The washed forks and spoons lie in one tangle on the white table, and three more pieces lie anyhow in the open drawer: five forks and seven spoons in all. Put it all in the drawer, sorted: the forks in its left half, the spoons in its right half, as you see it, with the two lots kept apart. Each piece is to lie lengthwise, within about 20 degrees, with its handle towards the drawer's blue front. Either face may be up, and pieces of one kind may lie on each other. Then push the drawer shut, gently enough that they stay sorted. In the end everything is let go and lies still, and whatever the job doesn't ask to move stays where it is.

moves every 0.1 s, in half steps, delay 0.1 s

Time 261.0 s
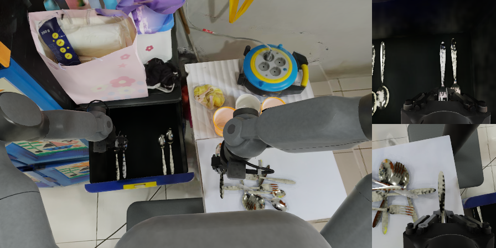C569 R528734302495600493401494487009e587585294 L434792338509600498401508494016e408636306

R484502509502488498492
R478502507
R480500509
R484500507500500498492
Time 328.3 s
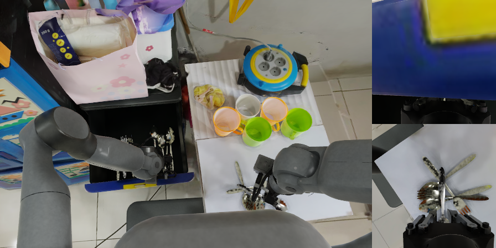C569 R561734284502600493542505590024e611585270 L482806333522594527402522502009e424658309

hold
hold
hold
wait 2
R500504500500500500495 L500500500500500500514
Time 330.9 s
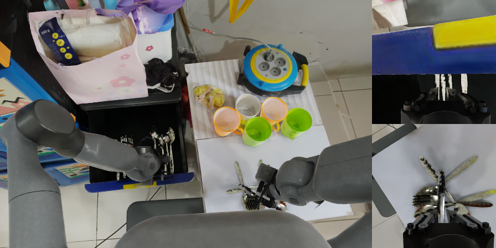C569 R561743285497600500542501591020e600583281 L480795329522594527402522502018e418649309

R498506502 L498488500
R498506504502500502500 L498488498
R498506504e516512495 L496488498
R500506500e518512495 L496490498
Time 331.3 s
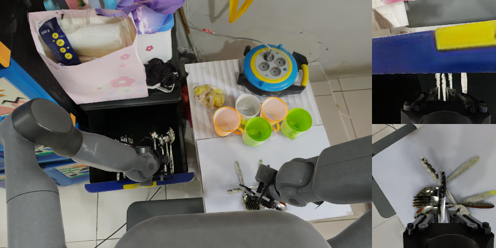C569 R560744285496600501541500591020e601584281 L480793329522594527403522502018e417648309

R498506502502502502500 L496490498
R498504504 L498494498
hold
hold
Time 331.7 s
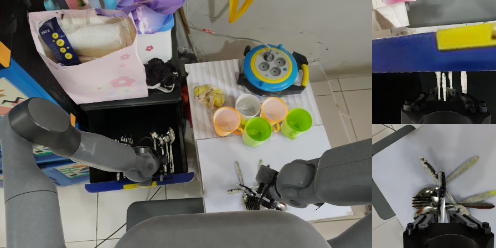C569 R560745285495600502542500591020e603586281 L480792329522594527403522502018e417647309

hold
R500502500500500500481
R500502500500500500481
R500502502500500500490
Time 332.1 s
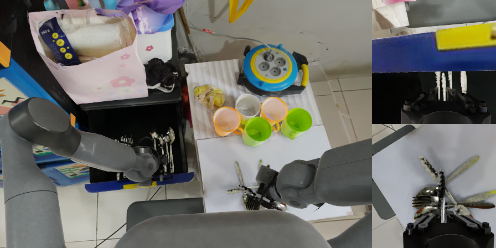C569 R560745285495600502542500591009e603586281 L480792329522594527403522502018e417647309

R500502502500500500492
R500500502500500500492
R500500502500500500492
hold
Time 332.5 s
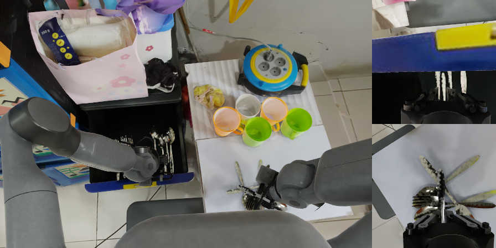C569 R560745285496600502542500591009e603586281 L479792329522594527403522502018e417647309

R500488502
R500478502
R502470502498500496492
R504470500494500494492
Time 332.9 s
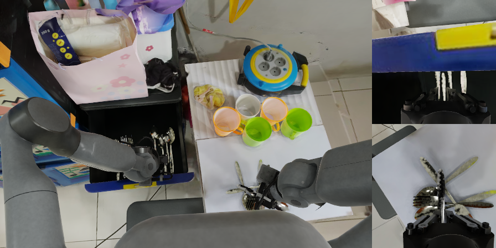C569 R561741284497600499543502590009e601582278 L479792329522594527403522502018e417647309

R500468504494498494492
R500468508494498492492
R500468510494498492492e444456499
R500470510496498492492e438454499
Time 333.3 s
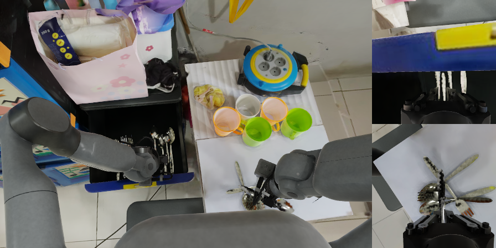C569 R560736283500600494543506590009e596576277 L479792329522594527403522502018e417647309

R506480510498452496492
R502492508498406504492
R504498504498394506492
R508500500498394506492
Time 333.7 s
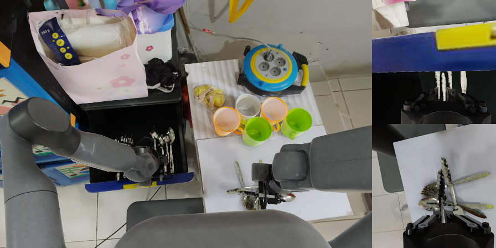C569 R560733285501600494487507599009e588571277 L479792329522594527403522502018e417647309

R498500504498432502492
R488500509498470498492e498506510
R477500517500476500492e510512510
R477500515500484502492
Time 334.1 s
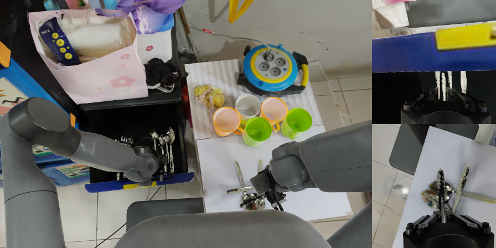C569 R557734287503600493452507587009e583570280 L479792329522594527402522502018e417647309

R479500513500484502492
R477500515500480502492
R475500517500478502492e495508514
R481500513500484500492e502508510
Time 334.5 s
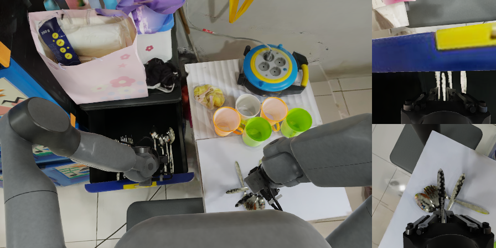C569 R553734289503600493440507580009e582571282 L479792329522594527402522502018e417647309

R479500513500484502492
R475502515500480502492
R473502517502478502492
R481500513500482502492
